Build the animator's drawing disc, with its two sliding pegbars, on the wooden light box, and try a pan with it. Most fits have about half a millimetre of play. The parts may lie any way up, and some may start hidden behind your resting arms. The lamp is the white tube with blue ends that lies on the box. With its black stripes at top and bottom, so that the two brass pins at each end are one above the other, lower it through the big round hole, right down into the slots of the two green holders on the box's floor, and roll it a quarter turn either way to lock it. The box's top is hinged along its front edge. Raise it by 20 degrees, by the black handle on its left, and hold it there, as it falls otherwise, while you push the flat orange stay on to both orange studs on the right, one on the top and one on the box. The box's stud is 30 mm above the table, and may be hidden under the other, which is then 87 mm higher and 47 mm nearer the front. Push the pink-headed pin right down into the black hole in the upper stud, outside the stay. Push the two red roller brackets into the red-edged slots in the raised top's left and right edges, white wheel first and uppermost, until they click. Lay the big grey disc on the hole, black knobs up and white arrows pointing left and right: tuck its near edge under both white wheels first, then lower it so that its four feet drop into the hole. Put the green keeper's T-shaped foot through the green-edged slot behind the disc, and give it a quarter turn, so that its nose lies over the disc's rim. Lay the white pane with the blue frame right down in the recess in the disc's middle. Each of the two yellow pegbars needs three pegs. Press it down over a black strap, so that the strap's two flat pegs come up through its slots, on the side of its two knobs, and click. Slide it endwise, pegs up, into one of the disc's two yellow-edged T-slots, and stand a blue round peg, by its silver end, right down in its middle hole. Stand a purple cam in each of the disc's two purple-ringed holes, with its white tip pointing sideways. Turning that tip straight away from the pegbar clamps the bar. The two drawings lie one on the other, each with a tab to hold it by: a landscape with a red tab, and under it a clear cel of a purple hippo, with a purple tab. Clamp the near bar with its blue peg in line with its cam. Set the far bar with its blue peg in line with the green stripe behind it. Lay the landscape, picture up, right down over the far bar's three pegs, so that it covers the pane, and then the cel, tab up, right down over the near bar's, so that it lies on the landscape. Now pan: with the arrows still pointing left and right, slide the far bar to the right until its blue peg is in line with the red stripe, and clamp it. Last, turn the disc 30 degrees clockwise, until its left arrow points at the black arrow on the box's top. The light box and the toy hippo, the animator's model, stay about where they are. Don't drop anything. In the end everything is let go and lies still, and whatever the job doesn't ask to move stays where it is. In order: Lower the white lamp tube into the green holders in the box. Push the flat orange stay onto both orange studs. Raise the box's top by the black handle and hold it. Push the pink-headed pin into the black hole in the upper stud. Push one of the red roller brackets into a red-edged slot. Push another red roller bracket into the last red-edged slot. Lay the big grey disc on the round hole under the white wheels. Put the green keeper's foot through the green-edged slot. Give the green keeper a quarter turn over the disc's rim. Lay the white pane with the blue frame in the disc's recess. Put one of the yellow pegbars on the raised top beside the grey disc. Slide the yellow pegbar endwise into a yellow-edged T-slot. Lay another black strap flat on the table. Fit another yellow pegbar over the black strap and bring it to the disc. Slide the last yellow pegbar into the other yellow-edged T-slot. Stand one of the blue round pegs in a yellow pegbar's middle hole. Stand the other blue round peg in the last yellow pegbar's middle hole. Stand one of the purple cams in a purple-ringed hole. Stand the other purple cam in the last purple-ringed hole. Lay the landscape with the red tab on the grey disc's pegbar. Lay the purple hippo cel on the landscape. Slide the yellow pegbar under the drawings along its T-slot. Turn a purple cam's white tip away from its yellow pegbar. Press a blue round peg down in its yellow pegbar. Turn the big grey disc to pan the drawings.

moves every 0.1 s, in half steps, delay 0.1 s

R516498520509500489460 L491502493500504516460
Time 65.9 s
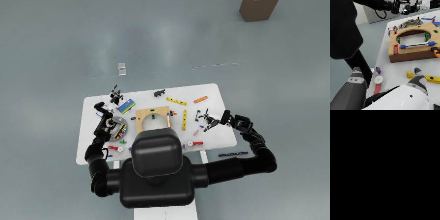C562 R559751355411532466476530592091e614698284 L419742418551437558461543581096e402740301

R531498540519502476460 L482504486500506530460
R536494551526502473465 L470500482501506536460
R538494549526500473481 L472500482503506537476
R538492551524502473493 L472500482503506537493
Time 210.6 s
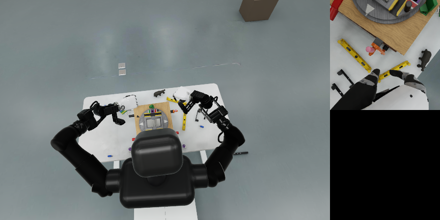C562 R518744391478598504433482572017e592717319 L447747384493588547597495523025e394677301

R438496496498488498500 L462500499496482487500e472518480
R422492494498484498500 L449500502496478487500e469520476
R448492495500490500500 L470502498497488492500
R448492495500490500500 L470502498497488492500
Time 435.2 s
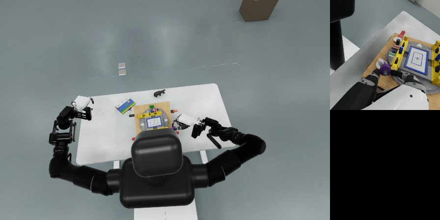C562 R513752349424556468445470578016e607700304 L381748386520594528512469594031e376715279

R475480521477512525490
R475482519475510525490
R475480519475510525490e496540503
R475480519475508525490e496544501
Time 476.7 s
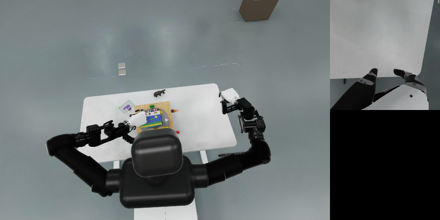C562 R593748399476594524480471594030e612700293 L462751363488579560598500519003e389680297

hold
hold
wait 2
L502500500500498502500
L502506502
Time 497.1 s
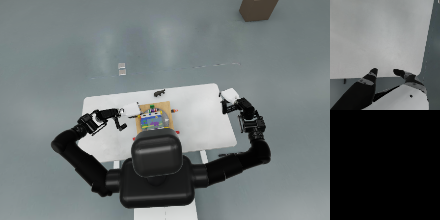C562 R593748399476594524480471594030e612700293 L459754369524595517590471533023e391685301

L500506500
hold
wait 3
L508500503
L512500504
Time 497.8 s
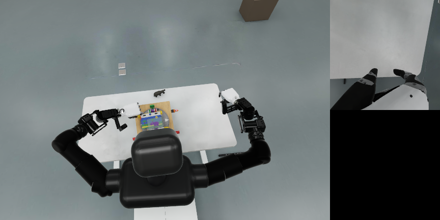C562 R593748399476594524480471594030e612700293 L459755370524596517590471533023e391685302

L512500502
L512500502
L516498502
L514498500
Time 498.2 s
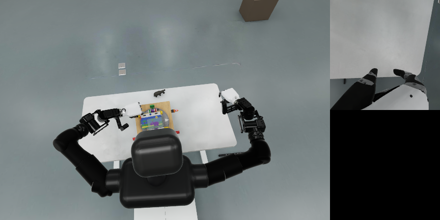C562 R593748399476594524480471594030e612700293 L461755370524596517590472533023e392685303

L514498500
L516498500
L514498500
L508498499
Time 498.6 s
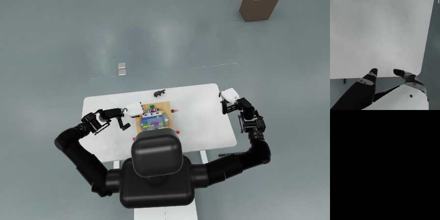C562 R593748399476594524480471594030e612700293 L463755371524596517590472533023e393685304

L504498499
L504498501
L504498501
hold
hold
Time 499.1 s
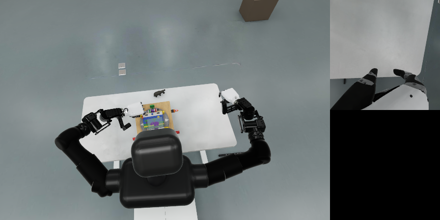C562 R593748399476594524480471594030e612700293 L464755371524596517590472533023e393685304

hold
L506498501
L512498502
L510500501
L512500502
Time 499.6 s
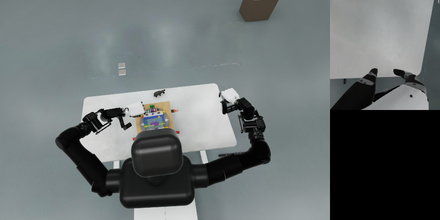C562 R593748399476594524480471594030e612700293 L465755371524596517590472533023e394685305

L514502502
L510500501
L508500501
L512500504
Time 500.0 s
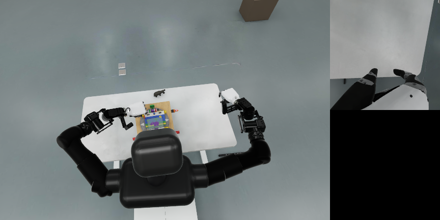C562 R593748399476594524480471594030e612700293 L467755371524596517590472533023e395685306

L510500501
L510500501
L512500502
L510502501
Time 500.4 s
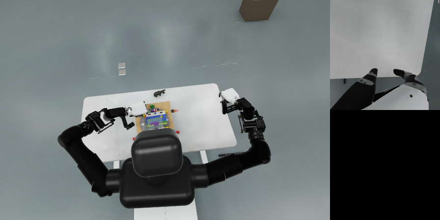C562 R593748399476594524480471594030e612700293 L469755372524596517590471533023e396685307

hold
hold
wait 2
R470500496500500502486 L494496497
R441498490499500504486 L491490495
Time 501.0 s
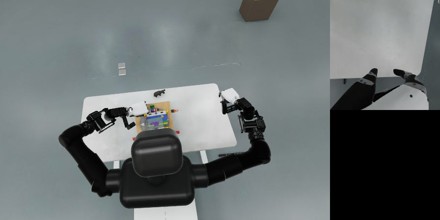C562 R592748399476594524480471594027e612700293 L470755372524596517590471533023e396685307

R449498489498500502494 L491490495
R451500488498500502500 L487488492
R439496488 L483484488
R427498485498498504500 L481482488
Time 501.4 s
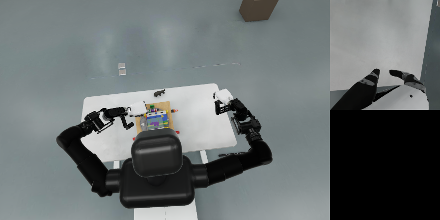C562 R581748397474594524481471594017e612699292 L468752371524595517590471533023e395684305

R455498490 L487488492
R453496492 L472492498498494498509
R439496490498500502500 L456492498498490498509
R421496486497498506500 L446490499498486498500
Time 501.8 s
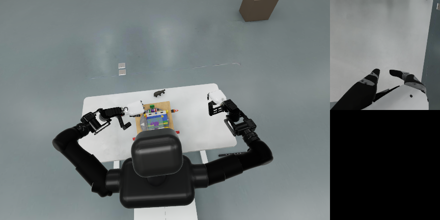C562 R571747395473594522482473594017e612699293 L464750370525595517589471535024e392683302

R449496491 L466494500498492498500
R449498491 L459498505498486498500
R439498490498500502500 L438500510496478498500
R419496486498496504500 L426500513497474496500
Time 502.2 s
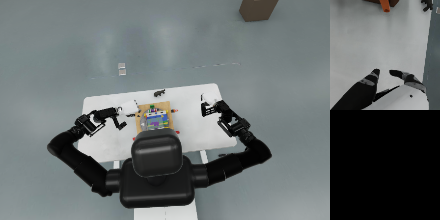C562 R559747393472594521483473595017e611700295 L455749371525595518585470544025e388683297

R449496491 L453498508498484498500e479512475
R447496491498498504500 L453502506498484498500e479514475
R437498490 L438502510499480496500
R417496485498496504500e482532534 L424504512497476496500
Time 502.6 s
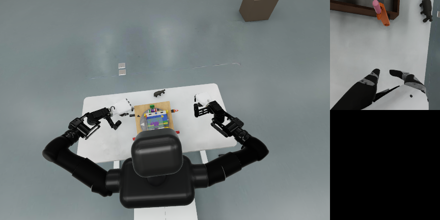C562 R548747391470593519483475595017e609703299 L444748373524595521577468555025e384684292

R445496489e487524521 L451502508496484498500
R447506487498498504500 L451502506496484498500
R439504486498500504500 L438500510497478496500
R419500484497496506500 L424502512497474496500
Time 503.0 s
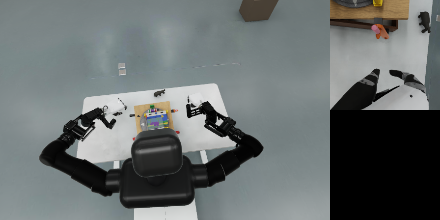C562 R537746389469593519484475596017e606707304 L433748375524595522568468566025e382685288

R445498489 L451502506498484498500
R459498491 L451502508498484498500
R465498493 L436502510499478496500
R457498490498498502500 L422502512497474496500
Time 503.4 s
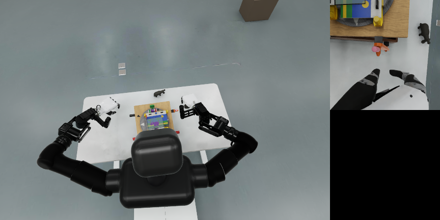C562 R527746387467593518484476596017e602710310 L422748378524594524557467575025e380686285

R471498494 L451504506496484498500
R472498494 L453502506498484498500e491512489
R469500494 L438502510496480498500e492514487
R458492495499500504500e472374533 L422504512496474498500
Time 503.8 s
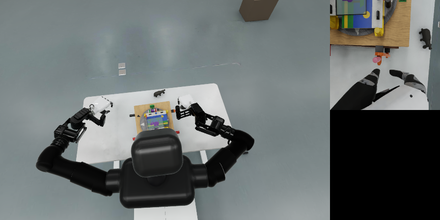C562 R521748385466593515483479596017e599709313 L410748380523594525546467582025e379687282

R475468507506502503500e477390523 L453502506498484498500
R472448517512502502500e469406518 L453502506498484498500
R463466505508500503500 L438502510497478496500
R449464502508496503500e455438520 L424502512497474496500
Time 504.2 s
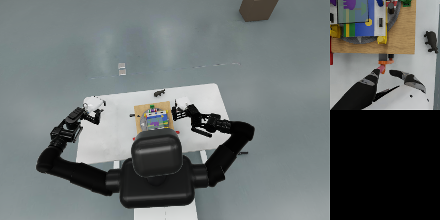C562 R517749384466593513485481597017e594691318 L399748383521594527533467589025e378688281

R466478500504496502500 L453502506498486498500
R458482499504496502500 L465502504498490498500
R450494494 L463502505498488498500
R427488489502496502500 L465502504498488500500
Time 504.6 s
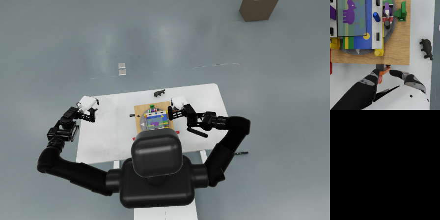C562 R510748383464592514486480597017e586682321 L389748385520594528521468592025e378689281

R415480489504496502500 L475502503498492500500
R417488487502496502500e407454514 L479502503498492498500
R441486490502494500500 L488502500
R445492489500496500500 L490502501
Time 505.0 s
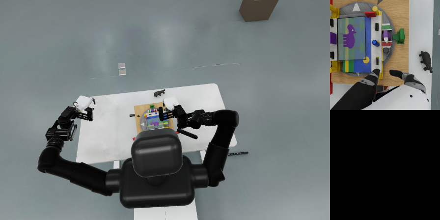C562 R496746381462592513485480597017e570673325 L384748386520594529515468594025e378689282

R439498490498500502500 L490502501500496500500
R431496487 L490502501
R459496491 L496502499
R467500494502498502500 L494502499
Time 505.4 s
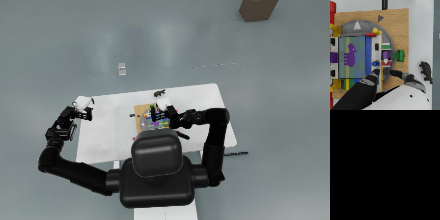C562 R486745379461591512485481597017e559670326 L382748386519594529513468594025e378689282

R466502496
R467504494e453484492 L498500500498498500500
R474502497e457480488 L498500500
R480502499
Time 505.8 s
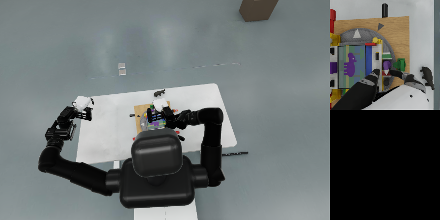C562 R480746378460591512486481597017e552669326 L381748386519594528512469594025e378689282

R492510503
R498514504
R498512504e477492493
R498512504e473488490
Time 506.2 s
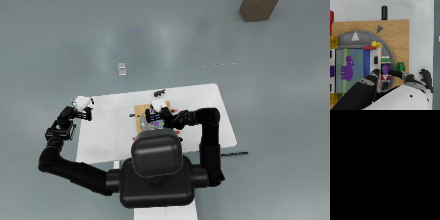C562 R479748379460591512486481597017e549669326 L381748386519594528512469594025e378689282

R490504503
R494508503
R498506502
hold
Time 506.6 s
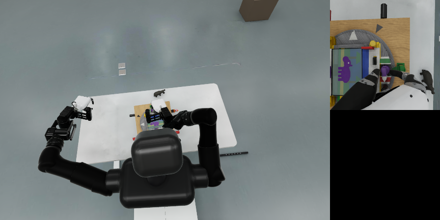C562 R478750380460591513485480597017e545668325 L381748386519594528512469594025e378689282

hold
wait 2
R500506502
R499510504498500500500
R500510502
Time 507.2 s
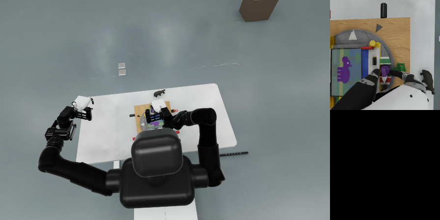C562 R478751380460591512485480597017e545669325 L381748386519594528512469594025e378689282

R500510502
R500512502
R500510502
R500506502e490496497
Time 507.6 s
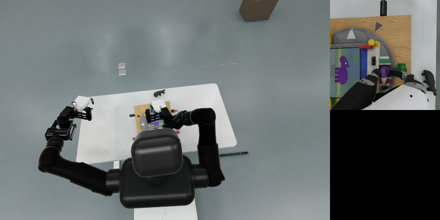C562 R478753380460591512485481597017e545670326 L381748386519594528512469594025e378689282

Re491494495
R496496499
R498496500
hold
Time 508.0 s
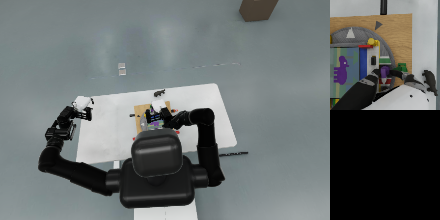C562 R478753381460591512485481597017e543670326 L381748386519594528512469594025e378689282

R500498500500500502485
R500498500500500502485
hold
hold
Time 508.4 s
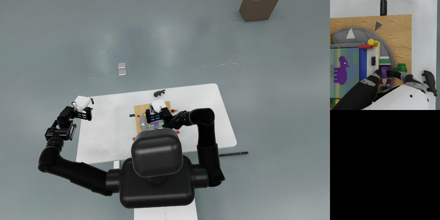C562 R478753381460591512485481597007e544670326 L381748386519594528512469594025e378689282

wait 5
R500500500501488496497
R498502500501478492497
R502500502501476490497
R502500500501474490497
R502500500501474490497
